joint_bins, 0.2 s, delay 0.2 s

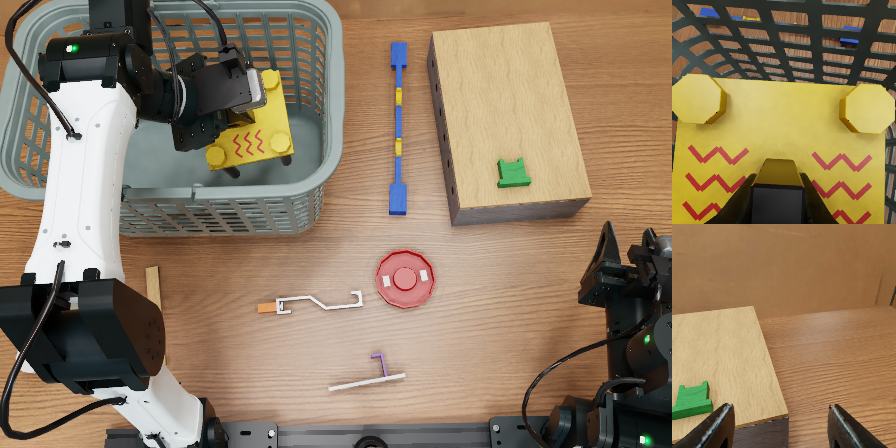R joints -12 12 14 -11 -1 0, 239 -300 225, 96 -20 -17, -20 -98 -1, 44. L joints 3 106 106 -72 33 82, 410 178 250, 28 -54 -80, -96 -18 -21, 17. Camera 21 35 895, 34 3 -94, -2 -100 -4

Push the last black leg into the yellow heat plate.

128 128 128 128 128 128 122 126 145 122 130 133 130 0
